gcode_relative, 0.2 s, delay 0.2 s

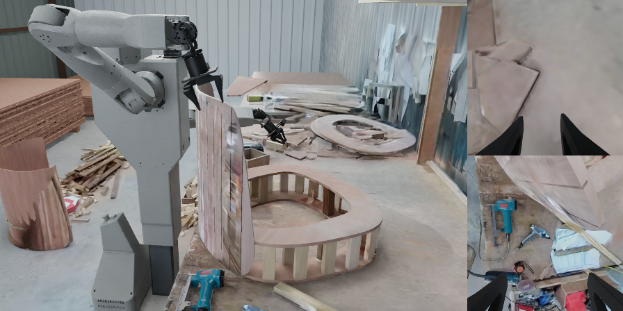R 354 -568 612, 32 4 -95, 94 7 32, 70. L 589 610 119, 72 -8 -69, -30 -93 -20, 33. Camera 560 -1745 881, -11 93 -34, 99 12 0

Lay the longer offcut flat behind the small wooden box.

T1 G91 G1 X-1.2 Y-20.1 Z-22.4 A2.4 B-0.6 C-2.6 S70.1
T2 G91 G1 X-0.8 Y25.6 Z6.7 A2.1 B5.7 C0.5 S33.9
